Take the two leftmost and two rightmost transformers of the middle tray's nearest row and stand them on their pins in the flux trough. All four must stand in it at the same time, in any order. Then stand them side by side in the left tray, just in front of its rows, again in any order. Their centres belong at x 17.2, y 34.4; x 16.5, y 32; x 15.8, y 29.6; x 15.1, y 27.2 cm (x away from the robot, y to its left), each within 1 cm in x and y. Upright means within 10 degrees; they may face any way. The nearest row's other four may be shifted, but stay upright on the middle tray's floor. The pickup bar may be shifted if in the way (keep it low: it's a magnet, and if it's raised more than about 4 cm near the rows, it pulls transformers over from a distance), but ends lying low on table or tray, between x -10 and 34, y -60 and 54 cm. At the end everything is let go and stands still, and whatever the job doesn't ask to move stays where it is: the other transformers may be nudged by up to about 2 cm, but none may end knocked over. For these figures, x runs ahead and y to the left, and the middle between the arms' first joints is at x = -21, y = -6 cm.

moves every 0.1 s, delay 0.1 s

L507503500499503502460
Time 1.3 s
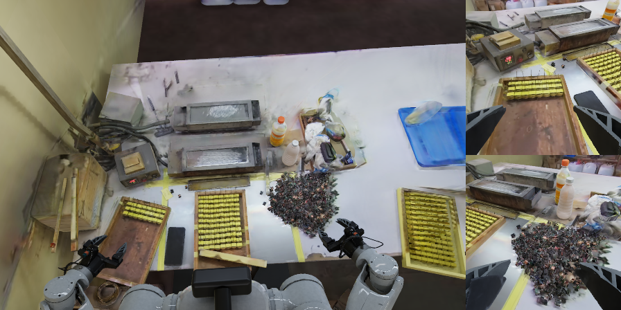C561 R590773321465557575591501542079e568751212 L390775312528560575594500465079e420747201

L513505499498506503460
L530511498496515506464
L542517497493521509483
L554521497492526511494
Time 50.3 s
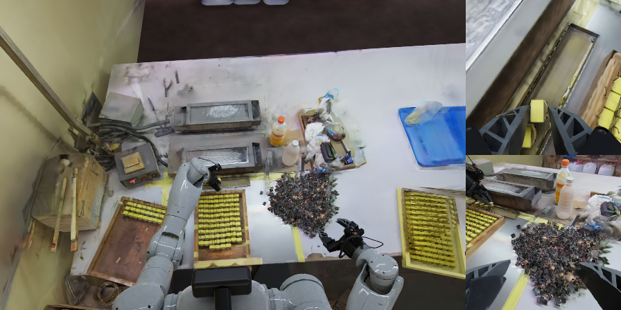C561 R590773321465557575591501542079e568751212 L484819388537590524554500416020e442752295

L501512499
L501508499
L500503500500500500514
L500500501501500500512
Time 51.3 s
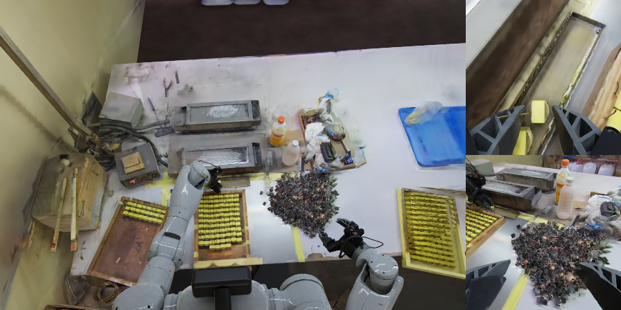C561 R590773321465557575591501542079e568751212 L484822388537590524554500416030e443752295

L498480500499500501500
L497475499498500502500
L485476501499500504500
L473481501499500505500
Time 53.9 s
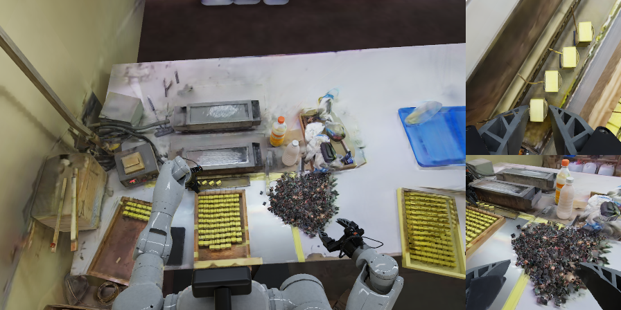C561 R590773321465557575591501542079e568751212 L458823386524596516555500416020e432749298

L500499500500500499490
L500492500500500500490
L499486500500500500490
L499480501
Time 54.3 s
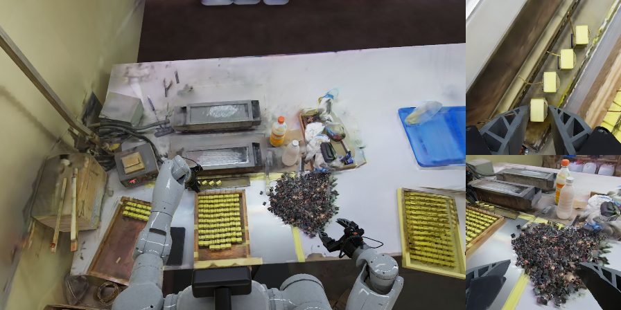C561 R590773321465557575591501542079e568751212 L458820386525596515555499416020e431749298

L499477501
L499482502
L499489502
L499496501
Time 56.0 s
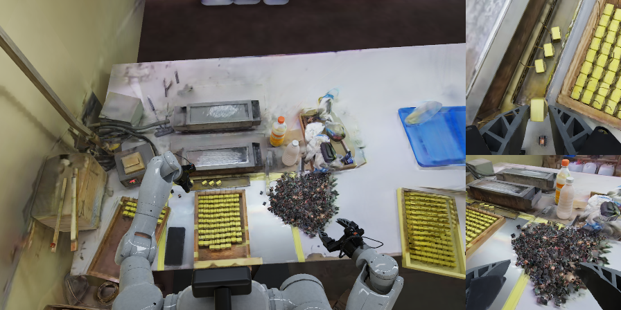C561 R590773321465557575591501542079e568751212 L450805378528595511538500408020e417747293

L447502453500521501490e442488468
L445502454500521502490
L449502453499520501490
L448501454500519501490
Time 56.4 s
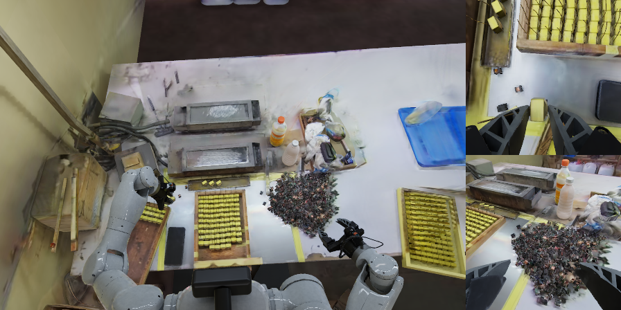C561 R590773321465557575591501542079e568751212 L428805356530596501503500400020e395741278

L451502456500522500490e462474469
L453504459500523500490e466469475
L462512468500513502490
L474517476499503501490
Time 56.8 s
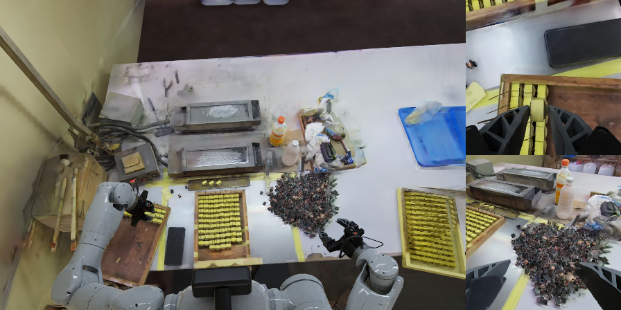C561 R590773321465557575591501542079e568751212 L410807340528596494476501403020e383733267

L487516484
L491512493e494490498
L496508497e494489502
L495505498
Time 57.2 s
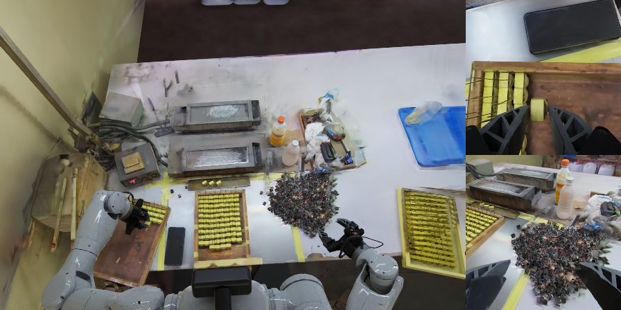C561 R590773321465557575591501542079e568751212 L407812335529595493476500403020e380731263

L499502500
hold
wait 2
L500510503
L500520504
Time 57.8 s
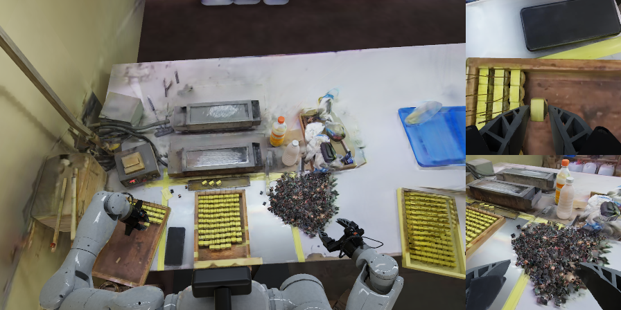C561 R590773321465557575591501542079e568751212 L406813335529596493476500403020e380730264

L501520501
L500515500
L500511500
L500508499e499497504
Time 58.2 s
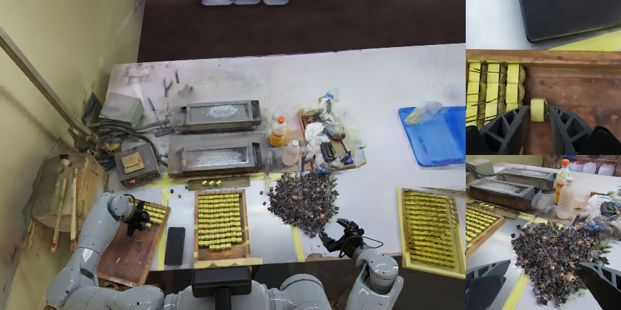C561 R590773321465557575591501542079e568751212 L406820336529596493476500403020e382733265

L500504500500500500514e498494504
L498501500500500501506
hold
hold
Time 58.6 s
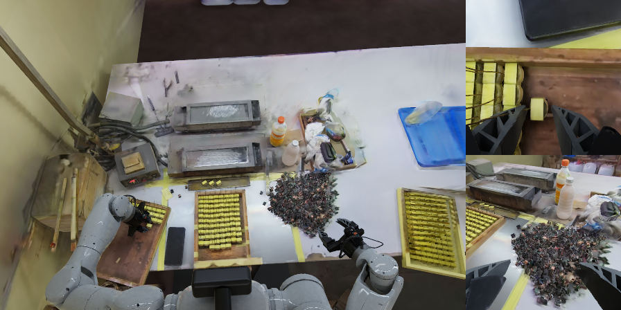C561 R590773321465557575591501542079e568751212 L406822336528596493476500403027e382732266

hold
hold
L500493500
L500487500
L501477502500497500500
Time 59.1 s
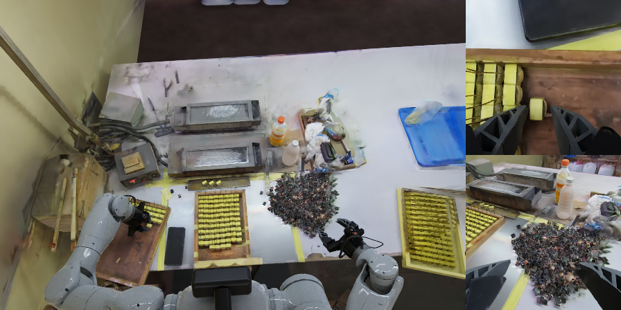C561 R590773321465557575591501542079e568751212 L406820335528596493476500403026e381730266

L503470505500494500500
L515470514501490500505
L527472522501487500505
L544482533501483499500
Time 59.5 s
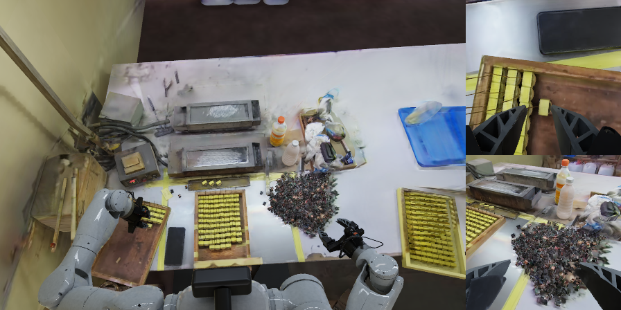C561 R590773321465557575591501542079e568751212 L410810339528596496489499401028e380729266

L554492541501480499500e520515529
L559497543501481499500e526516535
L556499543500482500500
L557499543500482499500
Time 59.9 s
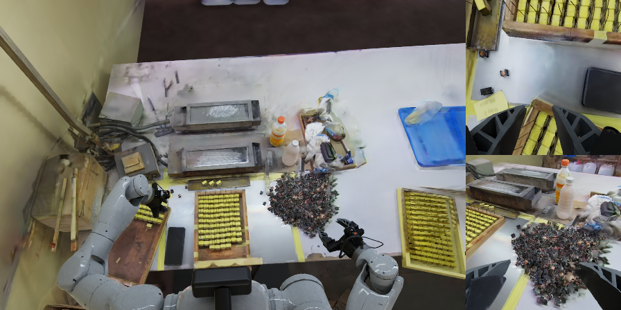C561 R590773321465557575591501542079e568751212 L433807358528596506521500402030e391735280

L557499543501481499500
L555500541501479500500
L554500539500478500500
L542504530500487499500
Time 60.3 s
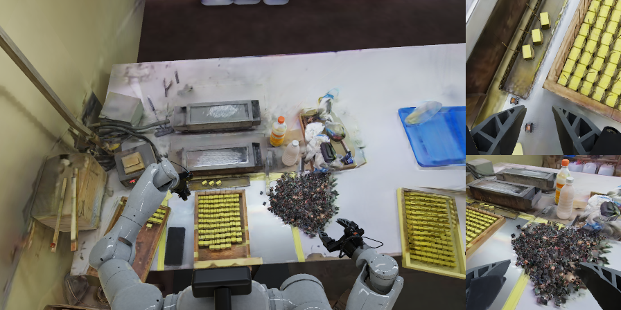C561 R590773321465557575591501542079e568751212 L452807374525596514547501412030e405740292

L531508523500495499500
L515511515
L511509508
L504507504
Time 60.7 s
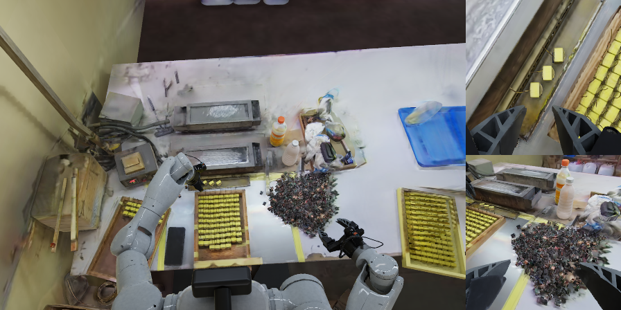C561 R590773321465557575591501542079e568751212 L463810383525596516554500416030e418742299

L503504502
L501502502
hold
hold
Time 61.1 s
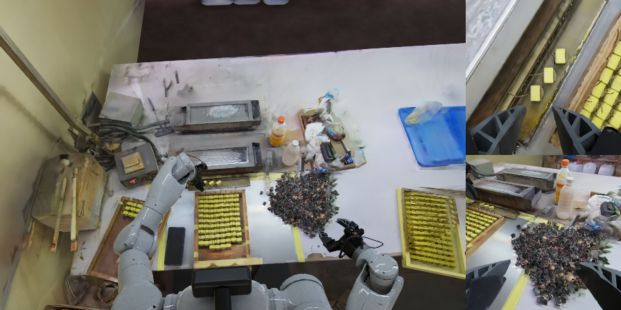C561 R590773321465557575591501542079e568751212 L464812384524596516554500416030e420742300

hold
L505513506
L509527510
L507526505499498500500
L502517502
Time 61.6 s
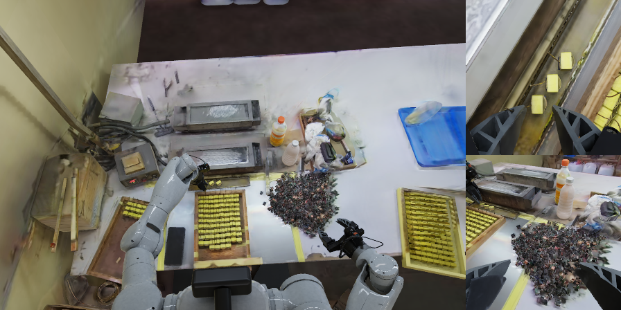C561 R590773321465557575591501542079e568751212 L466818387524596517554501416030e425743302

L501510501
L501508500
L501504500500500499479
L500500500500500499479
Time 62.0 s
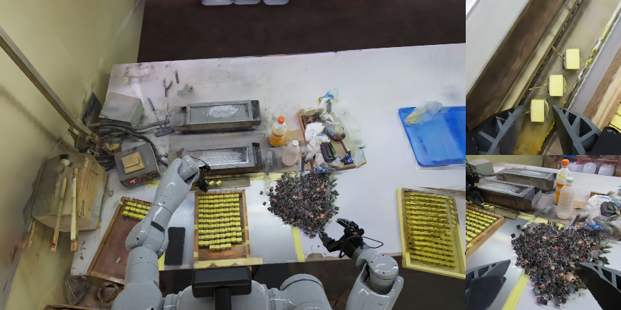C561 R590773321465557575591501542079e568751212 L467823387524596517555501417025e428743302

L500499499500500500489
L500499499499500500490
L500493499499500500490
L500487499
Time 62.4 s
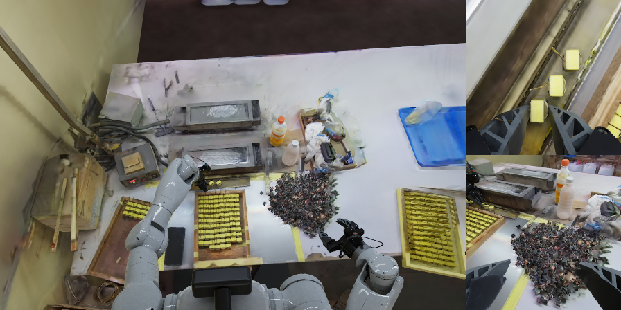C561 R590773321465557575591501542079e568751212 L467822387524596516556500417020e427742303

L500480500
L500476500
L500482501
L500490501e500502498
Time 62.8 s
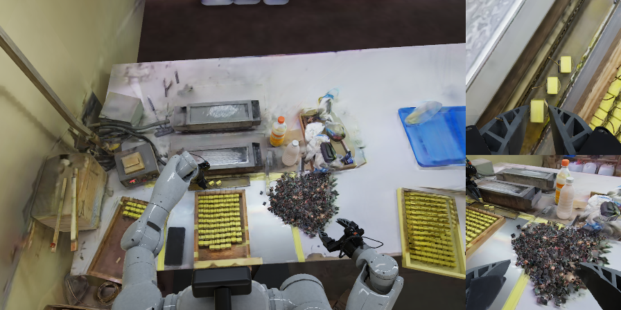C561 R590773321465557575591501542079e568751212 L467813387525596516556500417020e425742303

L500497499e502504498
L504499498
L502501498
L502501498
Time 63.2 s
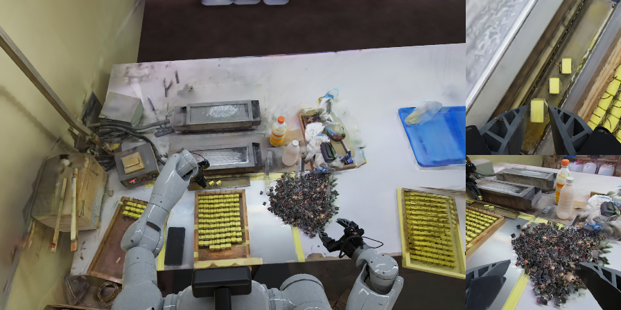C561 R590773321465557575591501542079e568751212 L466813388524596517555501417020e425742302

L502501498
L501501498
L501501498
L501501498
L501501498
L501501498
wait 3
L498493499500502500490
L497486498500504500490
L483482491501509500490
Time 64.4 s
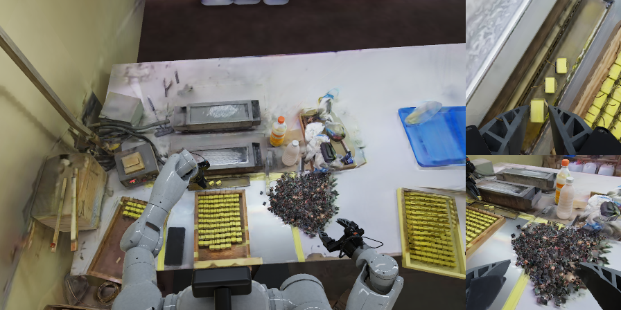C561 R590773321465557575591501542079e568751212 L466810386525596515553499415020e421741301

L471481483501513500490
L454490473501516501490
L448497465501520501490
L443502462500519502490
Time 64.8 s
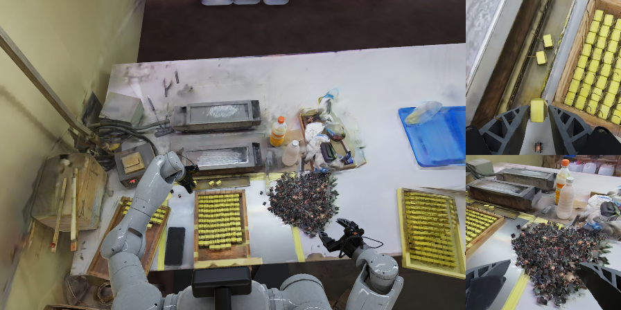C561 R590773321465557575591501542079e568751212 L450805375529595510531500405020e406739294

L444502462500517501490
L444502462500517500490
L443501463500517501490
L444501463500517501490e466477472
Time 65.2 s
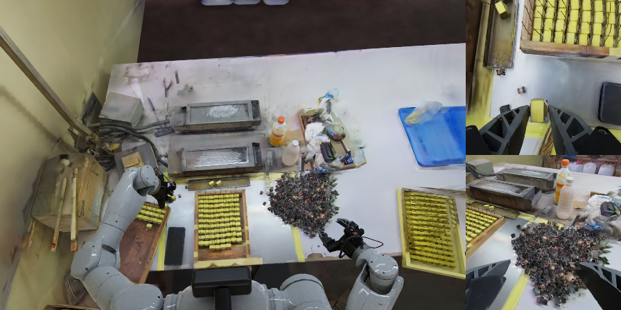C561 R590773321465557575591501542079e568751212 L431805360530595503508500400020e392735282

L444501463500517501490e469474472
L445504464499518502490
L451506466499519501490
L463513475499510500490
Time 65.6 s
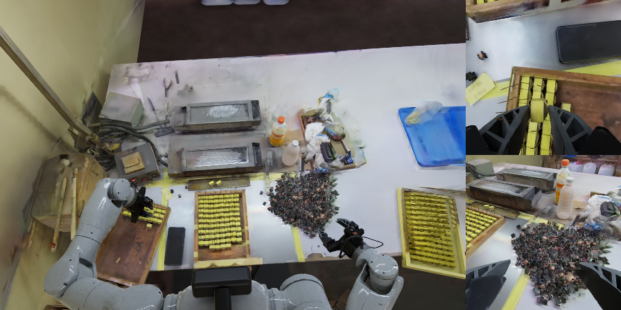C561 R590773321465557575591501542079e568751212 L407806343529596494477501403020e381727271

L472517482
L485516488
L490513492
L496509496e498495501
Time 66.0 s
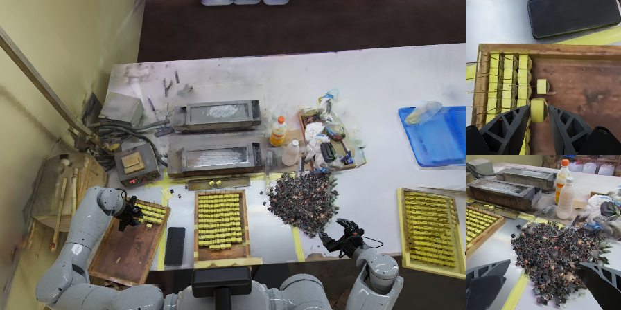C561 R590773321465557575591501542079e568751212 L400811338529595493476500403020e378724267

L497506498e498494502
L497502500
L498501501
hold
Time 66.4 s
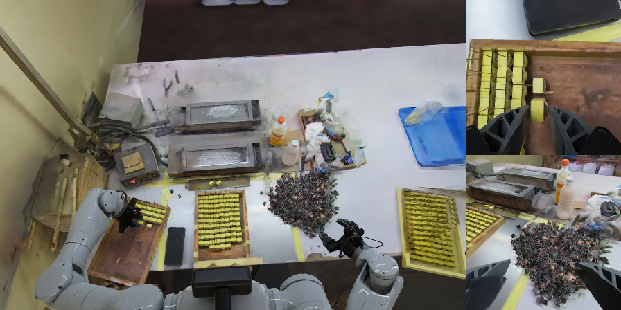C561 R590773321465557575591501542079e568751212 L400813337529595492476500403020e378724267

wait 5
L500510500
L500520500
L501522498
L501518497
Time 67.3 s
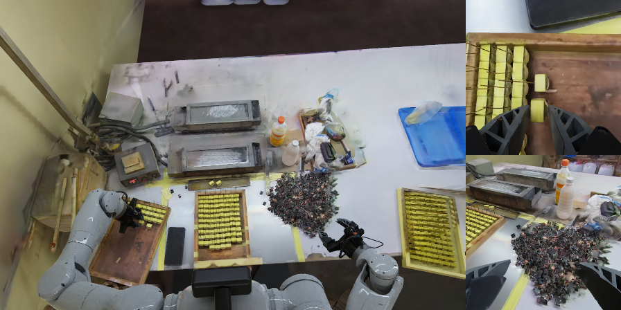C561 R590773321465557575591501542079e568751212 L399817338529596493476501403020e379725268

L501512498
L503508497
L502505498500500500514
L501503498500500501506
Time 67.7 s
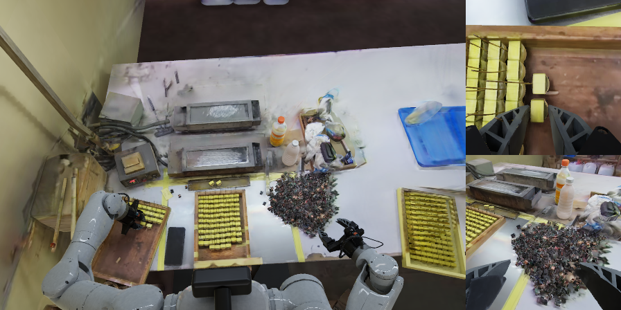C561 R590773321465557575591501542079e568751212 L400821338529596493476500403021e380727269

L501502498
L501501498
L500501498
hold
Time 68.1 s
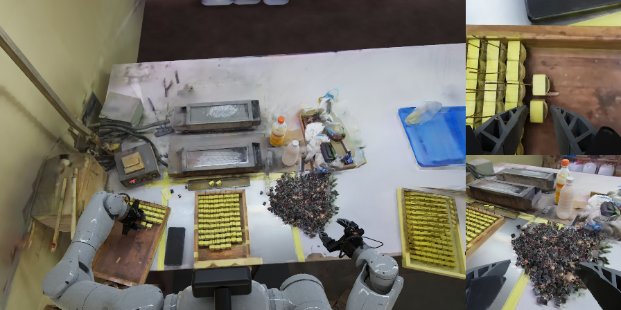C561 R590773321465557575591501542079e568751212 L400822338528596493476500403026e380727269

hold
L500494499
L500488500
L502478502500498499500
L504470505501496499500
L515469513501492500505
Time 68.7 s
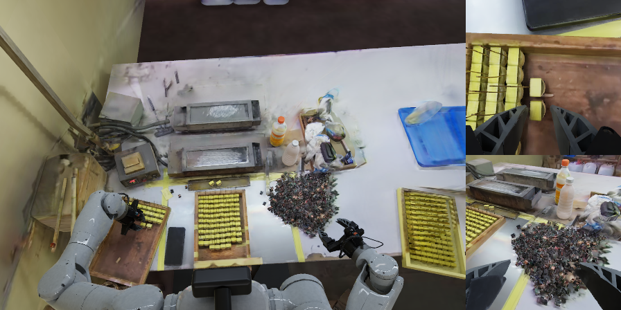C561 R590773321465557575591501542079e568751212 L400816337529596493478499402026e379725268

L528470519501489500505
L546480529501485499500
L556490535501482499500
L563496536502483499500
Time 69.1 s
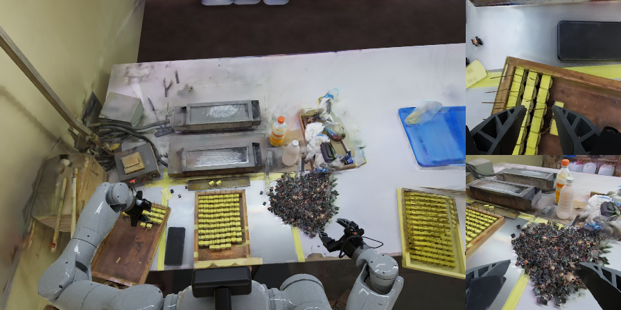C561 R590773321465557575591501542079e568751212 L413808346528596498499499400030e381726271

L562497537502484499500
L562497536501485499500
L561497536500485499500
L560498536500485499500
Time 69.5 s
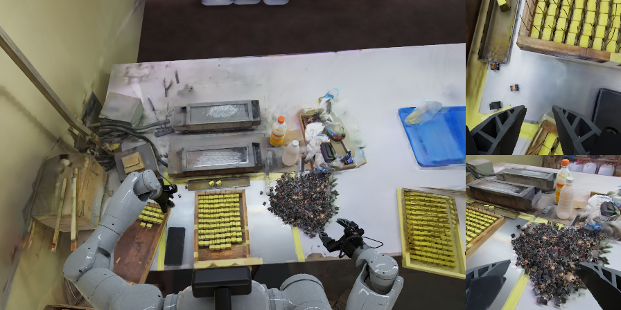C561 R590773321465557575591501542079e568751212 L437807361528596507524500403030e392734283

L560498536501484500500
L557499534501482500500
L555499532500480499500
L542503526500488499500
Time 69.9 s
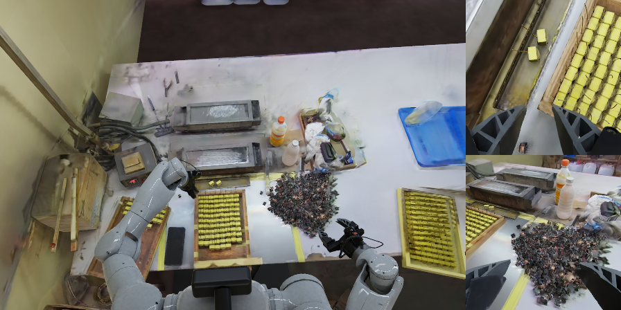C561 R590773321465557575591501542079e568751212 L463808378524596515552500415030e411740297

L532507520500497499500
L517509514
L511508508
L504506504
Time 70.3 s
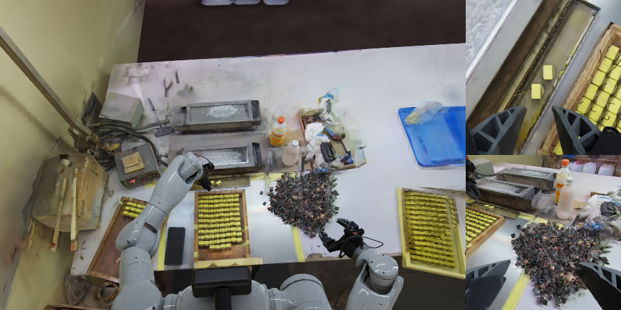C561 R590773321465557575591501542079e568751212 L472811384525596515554499416030e422741302

L503503503
L501501502
L501499502e504503498
L501498502e503503498
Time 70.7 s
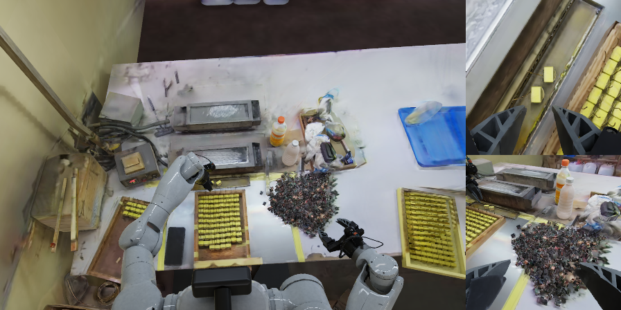C561 R590773321465557575591501542079e568751212 L472812384524596516554500416030e424741303

L504499500
hold
hold
L507513503
L512527506
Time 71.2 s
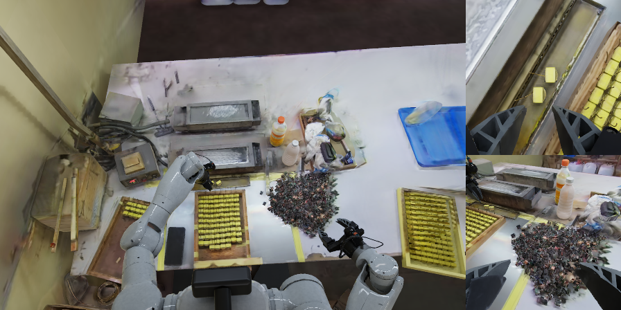C561 R590773321465557575591501542079e568751212 L473813385524596516554500416030e426742303

L509526503500499500500
L503518501
L501510500
L501507499
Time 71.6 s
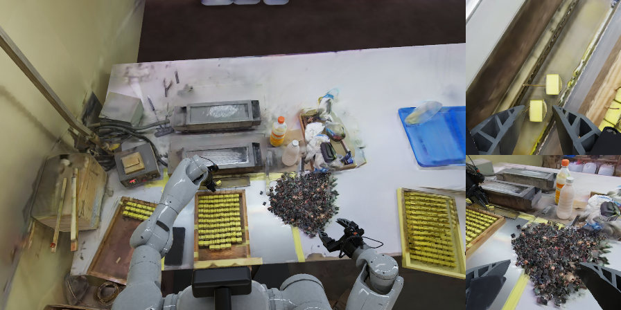C561 R590773321465557575591501542079e568751212 L476822386524596517555501416030e432743303

L500503500499499499479
L500501500499499499479
L501498501500500500489
L501498501500500500490
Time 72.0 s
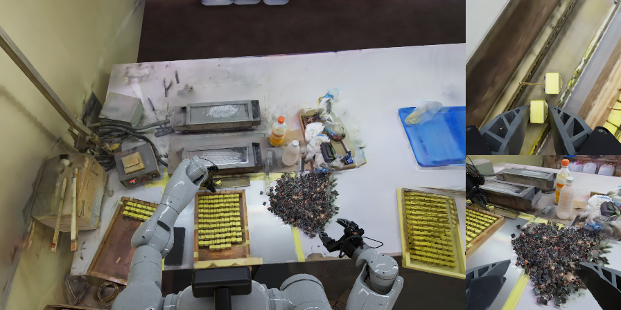C561 R590773321465557575591501542079e568751212 L475823386524596516555500417020e433743303

L501491501500500500490
L501484501500500500490
L500477503
L500475502
